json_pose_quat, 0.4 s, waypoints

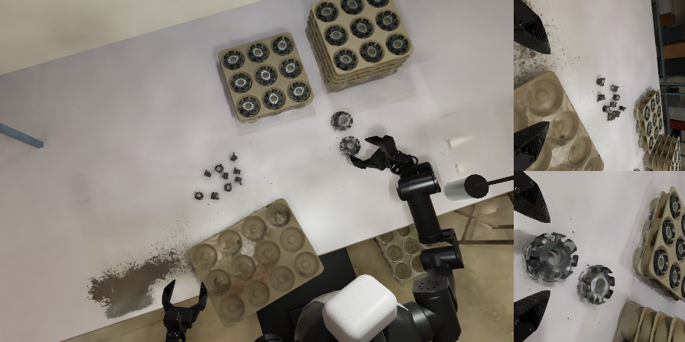R 560 -343 74, 63 33 -70, 46 -89 0, 92. L 272 439 181, 76 -31 -57, -37 -93 1, 92. Camera 334 166 1464, 18 -6 -98, -31 -95 0
{"right": {"position": [0.560, -0.343, 0.074], "rotation": [0.093, -0.897, -0.219, -0.373], "gripper": 0.092}, "left": {"position": [0.272, 0.439, 0.181], "rotation": [0.092, 0.871, -0.167, 0.453], "gripper": 0.092}}

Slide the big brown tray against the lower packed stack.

{"right": {"position": [0.518, -0.322, 0.110], "rotation": [0.112, -0.881, -0.263, -0.377], "gripper": 0.045}}
